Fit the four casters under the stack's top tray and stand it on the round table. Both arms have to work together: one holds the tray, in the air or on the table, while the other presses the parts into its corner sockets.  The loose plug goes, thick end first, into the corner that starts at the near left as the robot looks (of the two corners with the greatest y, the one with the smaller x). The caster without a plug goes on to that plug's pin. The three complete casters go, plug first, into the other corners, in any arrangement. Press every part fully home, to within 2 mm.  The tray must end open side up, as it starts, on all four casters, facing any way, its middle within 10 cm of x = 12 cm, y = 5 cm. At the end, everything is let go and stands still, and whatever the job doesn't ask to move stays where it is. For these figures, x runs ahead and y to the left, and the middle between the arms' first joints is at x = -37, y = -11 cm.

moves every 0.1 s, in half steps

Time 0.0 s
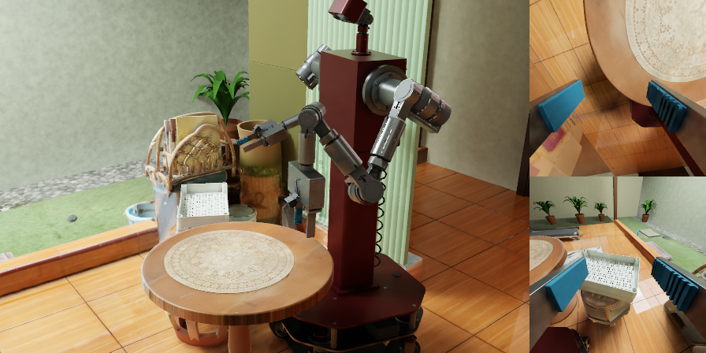C520 R478668796411535470467497594074e608633835 L528668606499600500467499594075e570639604

R498502499498500499500e498502499
R499508491493502495500e494508500 L501504504
R495518485486504491500e487516500 L501502504
R490526480481506487500e479524499
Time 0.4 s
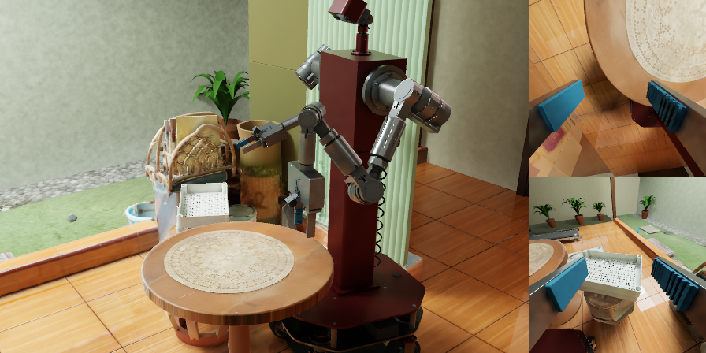C520 R477671794412537470470505595074e606636835 L528668606499600500467499594075e570639604

R489532472476508483500e473530499 L501502504
R487538465471510479500e467536498 L501502503
R487542459469512474500e460540498
R487546455468512471500e453544496
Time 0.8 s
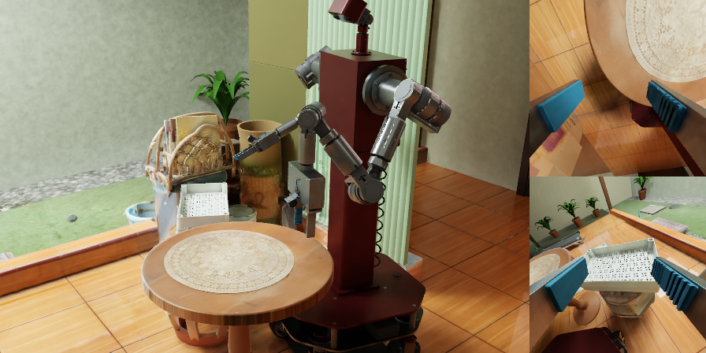C520 R474680787417546469482531593074e597644835 L528668606499600500467499594075e570639604

R487550448467512469500e446546495
R488552445465514466500e440544495
R490554441467514462500e433546493
R495554443471516462500e427542490
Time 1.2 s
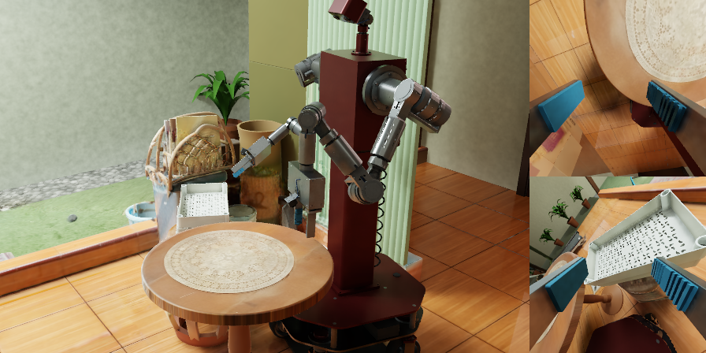C520 R471692776427559465505556583074e584654833 L528668606499600500467499594075e570639604

R497550444474518461500e423538489
R498548448478518460500e416536486
R499546457485520460500e413530488
R499540468489522460500e409524486
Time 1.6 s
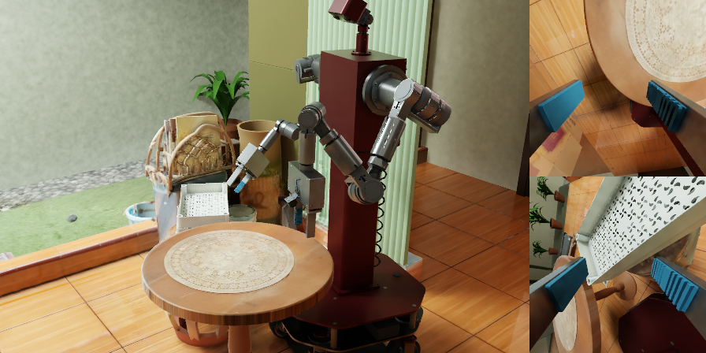C520 R470702766442574465536562570074e566661830 L528668606499600500467499594075e570639604

R499536478494526464500e410518484
R497530490500528466500e410512484
R497524503503530469500e412504485
R491514512506532472500e414498486
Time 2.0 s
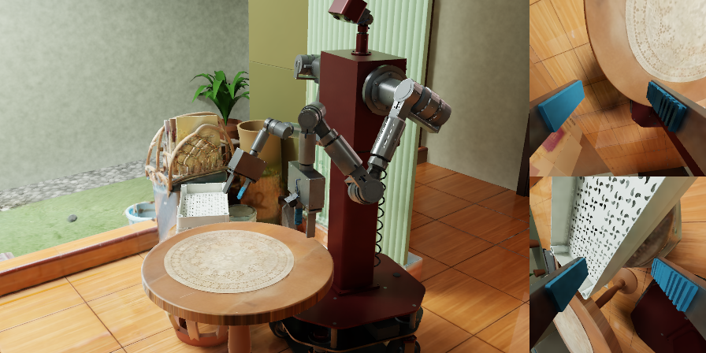C520 R469708766455587477566549557074e547663827 L528668606499600500467499594075e570639604

R493510525511532476500e416494486
R488502532513532481500e421488488
R488494540516534485500e426486488
R486488544517534487500e432482488
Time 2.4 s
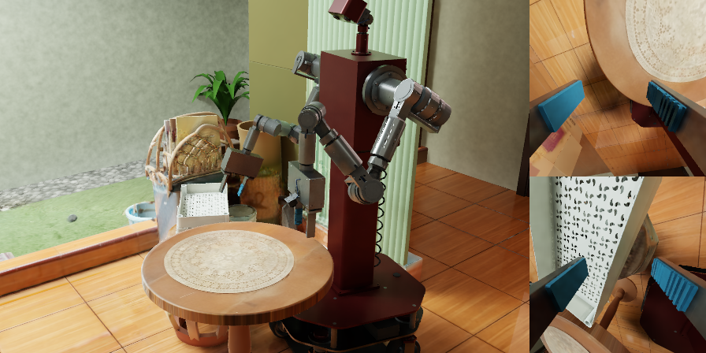C520 R467708774465594497586533540074e530660825 L528668606499600500467499594075e570639604

R486484544516530491500e440482491
R488480545515528495500e449482494
R487476542514526497500e455482494
R489478536513524498500e462484493
